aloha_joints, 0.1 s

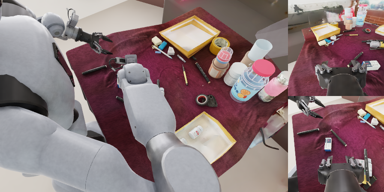R joints 31 51 -81 124 90 -41 9, 327 58 101, 12 50 -86, 97 -23 1, 51. L joints 120 -70 -70 -136 -26 28 28, 306 324 108, 79 -23 -57, -28 -96 -2, 90. Camera 204 -408 801, 19 47 -86, 93 -37 0
[2.098, -1.218, -1.221, -2.379, -0.451, 0.497, 0.483, 1.00, 0.540, 0.896, -1.410, 2.161, 1.575, -0.724, 0.150, 0.57]

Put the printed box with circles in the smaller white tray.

[2.098, -1.218, -1.221, -2.379, -0.451, 0.497, 0.483, 1.00, 0.495, 1.069, -1.392, 2.178, 1.775, -0.696, 0.418, 0.56]
